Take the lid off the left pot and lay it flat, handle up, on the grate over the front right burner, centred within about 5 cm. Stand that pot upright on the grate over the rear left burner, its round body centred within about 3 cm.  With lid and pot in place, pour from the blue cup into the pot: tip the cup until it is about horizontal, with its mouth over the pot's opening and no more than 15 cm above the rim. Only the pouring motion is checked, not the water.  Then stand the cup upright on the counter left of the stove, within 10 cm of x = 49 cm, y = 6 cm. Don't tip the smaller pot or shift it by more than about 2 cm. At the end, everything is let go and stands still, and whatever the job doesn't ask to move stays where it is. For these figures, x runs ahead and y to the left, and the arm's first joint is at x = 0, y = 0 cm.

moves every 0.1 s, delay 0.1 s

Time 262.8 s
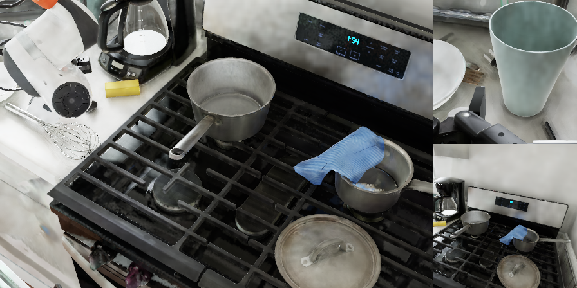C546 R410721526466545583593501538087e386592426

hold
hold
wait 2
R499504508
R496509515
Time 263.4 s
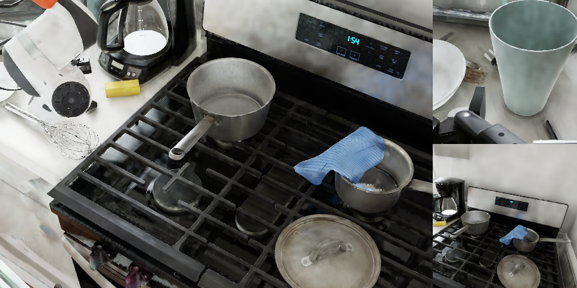C546 R410721526466545582593501537087e386592426

R492517526
R489525535
R488528538
R488529537500498498500
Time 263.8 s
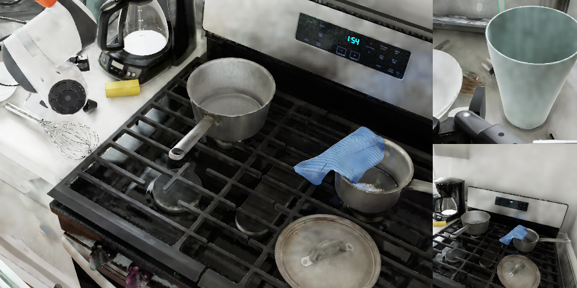C546 R408723531467545583593502535087e388593430

R491526532500498497500
R494522526500498497500
R496518523500498497500
R496516522
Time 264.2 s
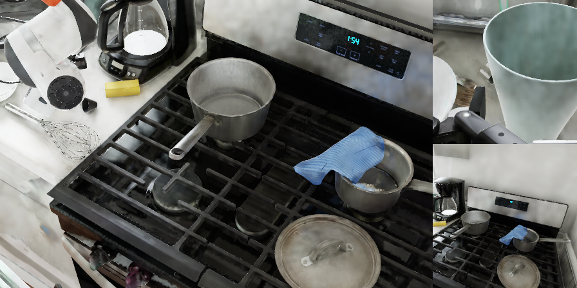C546 R404729540467545583593502536087e391596439

R495514521
R494514520
R496512515
R498510510
